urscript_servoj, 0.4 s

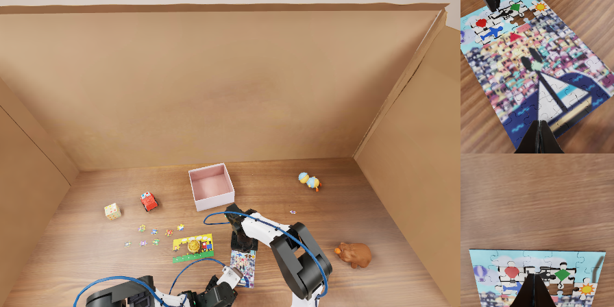R joints 30 105 61 -46 0 40, 267 -95 26, 0 0 -100, -17 -99 0, 2. L joints -72 95 20 28 -20 -18, 151 -41 16, 51 -51 -69, -71 -70 -1, 2. Camera -47 -32 909, 70 -3 -72, -6 -100 -1
servoj([0.5289, 1.8362, 1.0646, -0.7951, 0.0019, 0.6904]) # right
rq_move(251) # right
servoj([-1.2575, 1.6514, 0.3451, 0.4882, -0.3427, -0.3223]) # left
rq_move(249) # left

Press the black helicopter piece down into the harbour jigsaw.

servoj([0.5284, 1.8877, 1.0538, -0.7848, -0.0017, 0.6898]) # right
rq_move(252) # right
servoj([-1.2597, 1.6487, 0.3597, 0.4460, -0.3417, -0.3239]) # left
rq_move(248) # left
